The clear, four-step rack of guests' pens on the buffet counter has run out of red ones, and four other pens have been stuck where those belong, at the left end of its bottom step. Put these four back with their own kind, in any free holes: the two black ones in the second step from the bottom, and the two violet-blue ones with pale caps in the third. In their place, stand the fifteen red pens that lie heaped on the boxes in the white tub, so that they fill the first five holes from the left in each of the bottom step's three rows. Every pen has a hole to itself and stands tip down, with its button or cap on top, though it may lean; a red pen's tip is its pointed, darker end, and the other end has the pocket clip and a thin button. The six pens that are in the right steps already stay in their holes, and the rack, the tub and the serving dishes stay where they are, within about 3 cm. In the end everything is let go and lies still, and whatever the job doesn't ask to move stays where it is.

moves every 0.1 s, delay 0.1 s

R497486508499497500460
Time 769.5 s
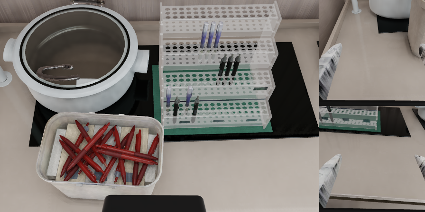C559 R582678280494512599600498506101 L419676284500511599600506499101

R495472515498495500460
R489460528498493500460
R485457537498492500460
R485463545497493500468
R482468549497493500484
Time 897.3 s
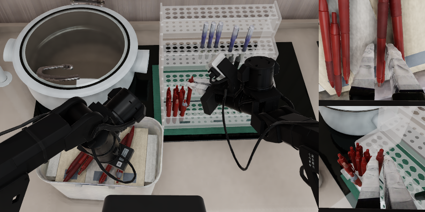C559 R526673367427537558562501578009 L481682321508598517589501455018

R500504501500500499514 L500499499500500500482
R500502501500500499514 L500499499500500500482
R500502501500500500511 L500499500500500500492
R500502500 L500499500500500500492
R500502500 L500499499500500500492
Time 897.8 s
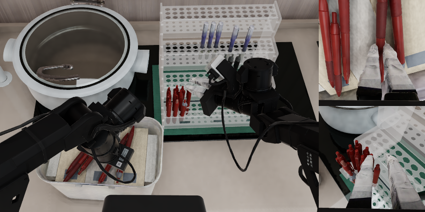C559 R526674367427537558563500578021 L481682321508598517589501455008

R500503500
hold
hold
hold
R508491493500499499500 L500490500
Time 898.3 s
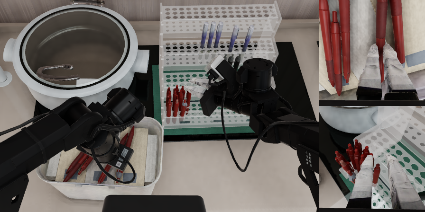C559 R526674367427537558563501578021 L481682321508598517589501455008

R516482486 L500479500
R513470476510494493513 L501473500502500498492
R505463469519489488513 L502475502503500497492
R495462463523485485508 L504475503502498495492
R489463460525483483500 L506475504501495492492
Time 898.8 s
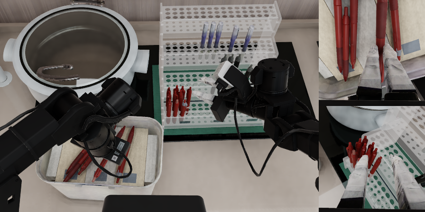C559 R529665358427538556552479583033 L480672321509598519590500456008

R487462460526482483500 L515477510497488482492
R487462461526481483500 L521479514493482474492
R488461462527481484500 L522480520491479471492
R488459463528481485500 L522482521490480471492
R488460463528481486500 L522481522489483470492
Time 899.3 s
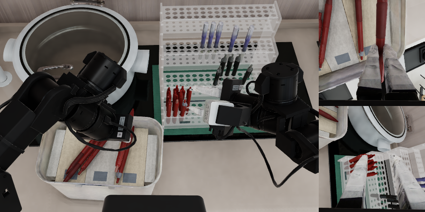C559 R523650341422539549514435575034 L489661323538591514591465477008

R488461463527480487500 L522480521488485469492
R491469471521485491500 L522478521486488469492
R494476479515489495500 L523476520484492468492
R497487489508495498500 L524476522483497469492
R499493496 L525479523482502470492
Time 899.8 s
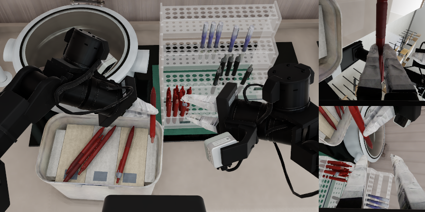C559 R518635326417538541480411541034 L505648332583556504554418515008

R500497499 L521488522486504478492
L517498520490505486492
L509503513494503494492
L504506509
L501506504
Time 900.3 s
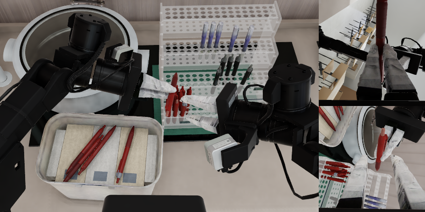C559 R518634325417537541479411540034 L513641337595529490531409529008

L500503502
L499502502
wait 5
R491504505500500499492
R482507510500500499492
R477510511499499500495
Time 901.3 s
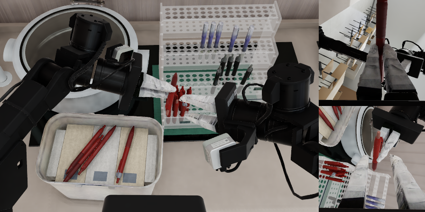C559 R517634325417537542479410539031 L513642338595529490531410530008

R478512511
R486507507500500500491
R493503504500500500492
R497501502500500500477
R499499501500500500481
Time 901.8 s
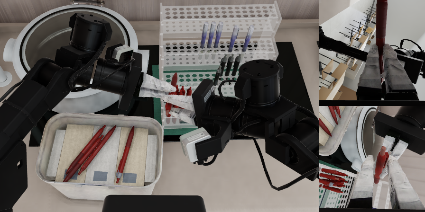C559 R509638330417538541478411540014 L513642338595529490531410530008

R500500500500500500492
R500499500500500500492
R500500500500500500492
L500500500500500500515
L500500500500500500515
L500500500500500500512
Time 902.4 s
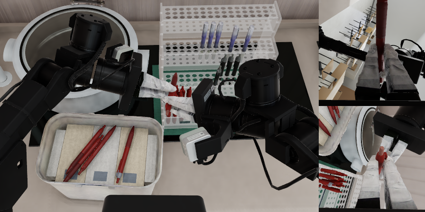C559 R509638330417538541478411540009 L513642338595529490531410530015

hold
hold
hold
hold
L486497500503500501524
L472493500505500501524
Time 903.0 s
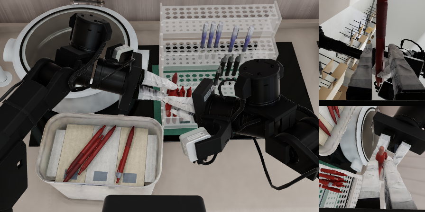C559 R509638330417538541478411540009 L512642338595530490531410529027

R506504507493505504492 L472496497518502505513
R511507513485510507492 L479499492531504508500
R519514522478516510492 L488502487534507510500
R523517526474518513492 L491502483533509511500
R525521529472519514492 L494502482532512512500
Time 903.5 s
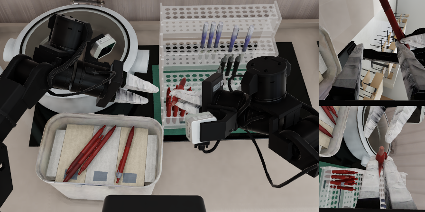C559 R514639335419537546498421561009 L502645338590543499543411486045

R526521529472519514492 L495502481532514513500
R526520529473519515492 L495503482531516513500
R526519529474519516492 L496503482530517513500
R525521529473518517492 L495504483528519514500
R525521529473518517492 L496505482527521514500
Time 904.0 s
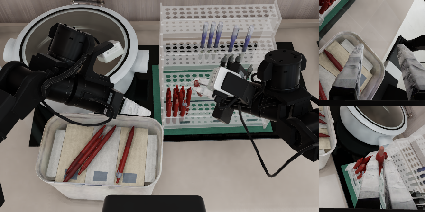C559 R525647347424537553537459583009 L498648333580559507549442435045

R516529530478516514492 L496505485526522514500
R506536530483513512492 L496505484525523515500
R495537522489506507492 L497505485523524515500
R490535514495502502492 L498505485523525515500
R493519507 L498506486522526515500
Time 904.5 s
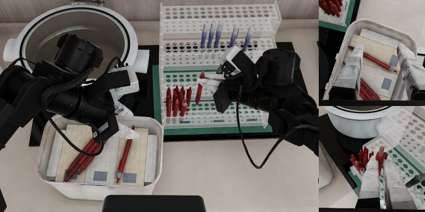C559 R530661361427537557562500578009 L494651327564576511521497402045

R496507501 L497507485520527515500
L497507485518528515500
L497506486518528515500
L498506487517529515500
L498507486516530516500
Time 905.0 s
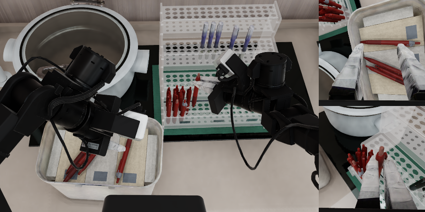C559 R528664362427538557562501578009 L491654322549586514474530408045

L498507486515531516500
L498507486514531516500
L498507487513531515500
L498507487513532515500
L497507486512532516500
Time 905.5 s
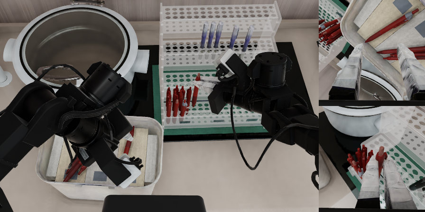C559 R528664362427537557562501578009 L488658317531593519420536452045

L496505485511532516500
L496504485510533516500
L496505485509533516500
L498504487507527514500
L499503489506522511500
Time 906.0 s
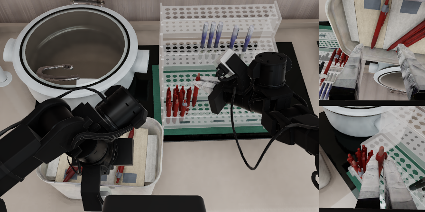C559 R528664362427537557562501578009 L485662313515596524401514509045

L500501493503512505500
L501500495501504501500
L501498498
L501498498
L501499498
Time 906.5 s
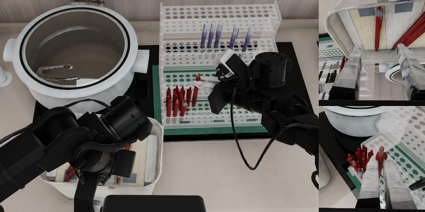C559 R528664362427537557562501578009 L485662311512596526403506524045

L501499498
hold
hold
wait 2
R498503500 L502509509498499502478
R495507500 L505519519496499503478
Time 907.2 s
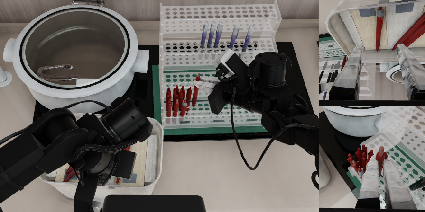C559 R528664362427537558562501578009 L485662310512596526403506525040

R494509500 L507530528495499505487
R494508500 L507538533493499506500
R496509501 L505539528493499506500
R498509501 L504538524495498505500
R500511501 L502533515497499503500
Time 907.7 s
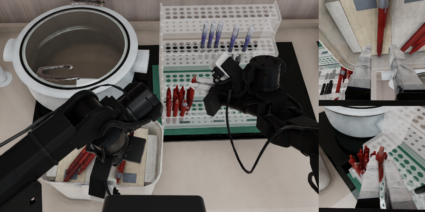C559 R526666362427537558562500578009 L489672321508598521403502525024

R500513500 L500529509
R501514500 L498518504
R501515500 L497507502
R500514502 L498501502500499500491
R499514503 L498500502500499500491
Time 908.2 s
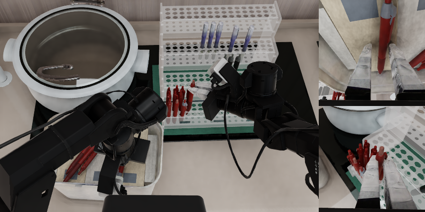C559 R526671362427536558562500578009 L490682324505598518403500525022

R499511503 L498500501499499500480
R500509502 L499500501499499500484
R500504501500500500514 L498501501500499500492
R500502501500500500513 L499501502500499500492
R501502501500500500510 L499501501500500500492
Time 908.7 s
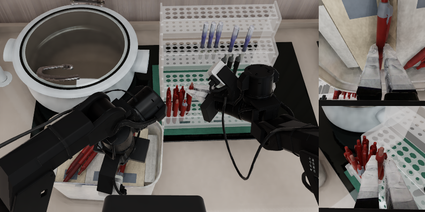C559 R525674363427537558562500578010 L490682324505598518403500525008

R501502501
R501502500
R500503500
L500489500501500499492
L500477500502500498492
